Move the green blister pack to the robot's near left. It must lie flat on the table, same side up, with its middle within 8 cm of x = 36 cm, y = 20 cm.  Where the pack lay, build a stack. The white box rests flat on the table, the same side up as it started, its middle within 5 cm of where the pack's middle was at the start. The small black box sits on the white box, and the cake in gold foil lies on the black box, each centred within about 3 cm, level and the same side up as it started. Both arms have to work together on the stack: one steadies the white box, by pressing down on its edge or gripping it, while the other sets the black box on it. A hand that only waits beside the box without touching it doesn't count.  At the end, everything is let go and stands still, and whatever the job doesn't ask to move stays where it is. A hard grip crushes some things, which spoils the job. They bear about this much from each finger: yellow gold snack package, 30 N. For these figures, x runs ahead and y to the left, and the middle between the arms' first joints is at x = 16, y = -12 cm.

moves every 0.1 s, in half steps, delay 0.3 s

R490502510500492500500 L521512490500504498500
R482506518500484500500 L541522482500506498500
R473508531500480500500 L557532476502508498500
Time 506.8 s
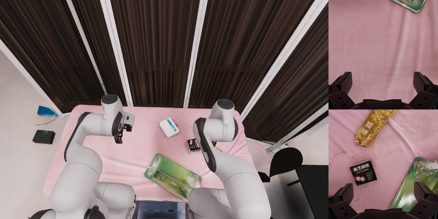C555 R569736361500600499494499400085e562651244 L444737366498600497494497400085e437651250

R472508533500478500500 L555532475502508498500
R468506534500476500500 L555530475501508496500
R466508533500476500500 L555530475501508496500
R465510535500476500500 L554530477503508497500
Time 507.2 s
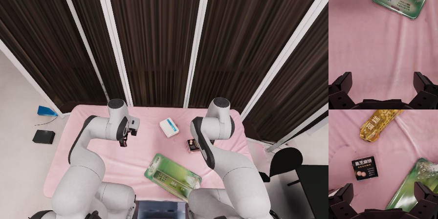C555 R564737366501600499509499400085e564649249 L453743362499600497488497401085e436652248

R467510536500474502500 L553532475503506497500
R465508535500474502500 L553534473501506496500
R465506537500476502500 L553532473501508496500
R465508537500474500500 L553532473501508496500
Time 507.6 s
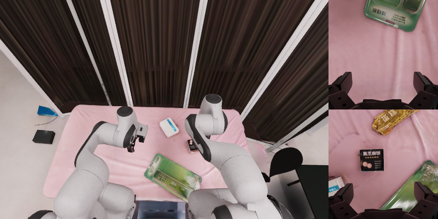C555 R558739372501600499525499403085e565646256 L463748357501600498482498402085e434653247

R467510536500474500500 L551534472500508498500
R467510536500476500500 L550536470500508498500
R467508536500474500500 L550536470501508496500
R467508536500474500500 L548536470501508496500
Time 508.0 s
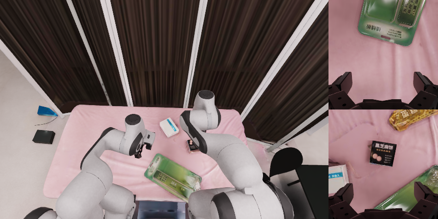C555 R550741380501600499546499411085e565644266 L475756351503600498475499403085e431653247

R467508536500474500500 L548536468501506496500
R467508536502474500500 L548536468498506498500
R467508538500476500500 L547536465498508498500
R467510536500476500500 L545538465498508498500
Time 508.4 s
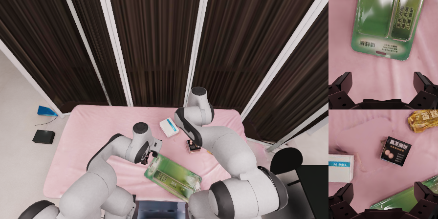C555 R544743386501600499560499420085e564643274 L483762345505600498470500405085e429652249

R467510536500474500500 L543538464501508496500
R467508536500474500500 L541538462501506496500
R467508536500474500500 L541538462501506496500
R467508538500474500500 L542538460498508498500
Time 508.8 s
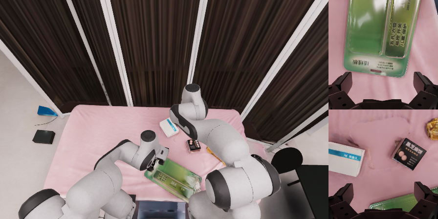C555 R537745393500600500574500433085e563643282 L492770337506600497464499407085e429650254

R467510536500474500500 L539540462498508498500e529486535
R467508536500474500500 L539538462498506498500e533486534
R469508536500476500500 L539536462499506496500
R483504523500486500500 L526522477
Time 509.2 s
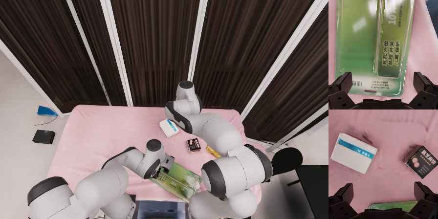C555 R529747400500600500587500451085e560644292 L501779328508600496458499409085e432647262

R486504515500490500500 L521520480500504498500
R487502513500488500500 L521518480500504500500
R484504519500488500500 L526522475498504500500
R488506516500492500500 L520516486498502498500
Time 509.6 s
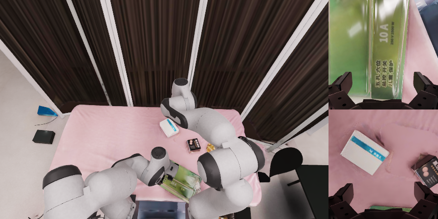C555 R525748405500600500592500462085e558645298 L506784323510599495455500411085e436645268

R493502511500494498500 L512512490
R494500507500494498500 L511510486500504498500
R492502507 L511510486
R494502507500496500500 L510510490
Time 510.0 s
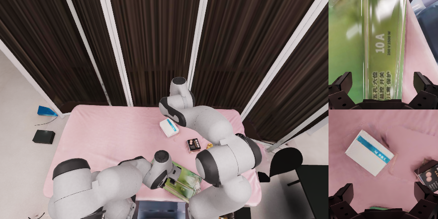C555 R522749408500600500595500468085e557646301 L510787319510599494453500412085e441644272

R494500507 L510508492
R494500507500496500500 L512510490500502500500
R494504507 L510508492
R497502505 L507504495e513500499
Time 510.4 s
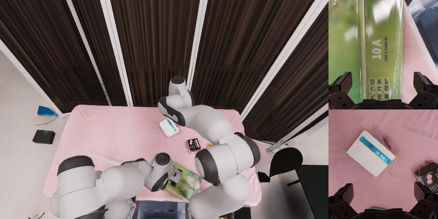C555 R521749409500600500596500471085e557646302 L512789317510599494452500413085e443643274

hold
hold
hold
hold
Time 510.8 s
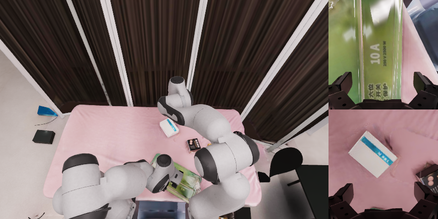C555 R520749410500600500596500473085e557646303 L513790316510599494451500413085e445643276

R495522511500494500500 L503518503
R493544521500490500500 L507534508
R489564530500490500500 L505546507
R489562530500490500500 L505542505
R489556530502490500500 L503532503
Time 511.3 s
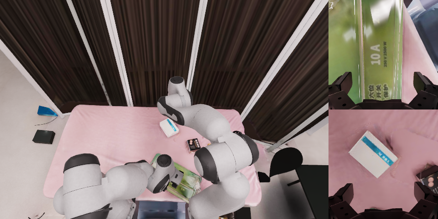C555 R520751411500600500597500476085e556647304 L513792316510599494451500413085e447644277

R490556528502490500500 L502530500
R492560529500490500500 L502518500500500498460
R490558528500490500500 L502506500500500498460
R495532521500494500500 L504498499500500500460
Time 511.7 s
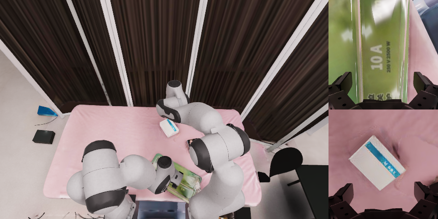C555 R517764416500600500599500483085e553651314 L514800317510599494451500413085e456644288

R495526515500494500500 L502498498500500500460
R495526515500494500500 L500500500500498500460
R494536517500496500500 L498500500500500500460
R497530516502496500500 L500500500500500500460
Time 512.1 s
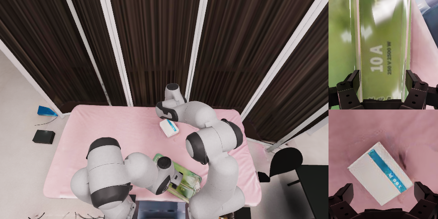C555 R516774421500600499599500489085e551656322 L514802317510599494451500413060e459645291

R499516512 L500500500500500500460
R498512508500496500500
R498516510
R498516510
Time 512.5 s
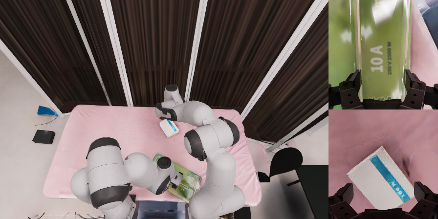C555 R515780423500600500600500492085e550659327 L514802317510599494451500413058e459645291

R498512508502498500500
R498512508
R499514506
R499508504
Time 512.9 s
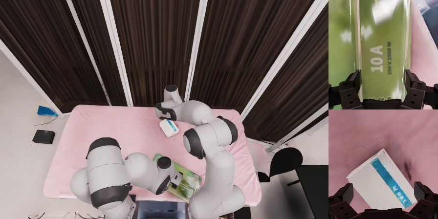C555 R514783425500600499600500494085e550661329 L514802317510599494451500413058e459645291

R499502504
hold
hold
hold
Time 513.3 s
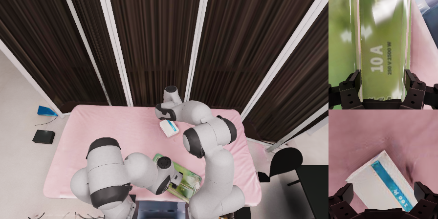C555 R514785425500600500600500494085e550662330 L514802317510599494451500413058e459645291

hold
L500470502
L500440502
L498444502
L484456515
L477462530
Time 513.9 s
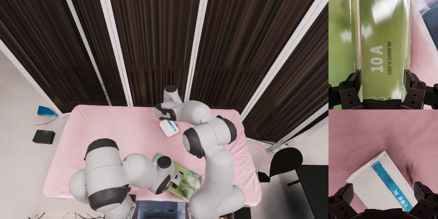C555 R514785426500600500600500494085e550662330 L514796317511599494451500413058e455644286

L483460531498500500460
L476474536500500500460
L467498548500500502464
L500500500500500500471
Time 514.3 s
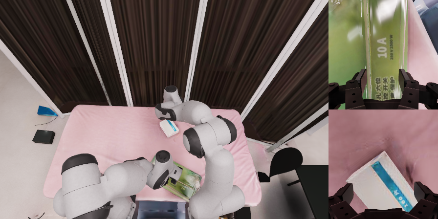C555 R514785426500600500600500494085e550662330 L512788321511599494452500413041e445643275

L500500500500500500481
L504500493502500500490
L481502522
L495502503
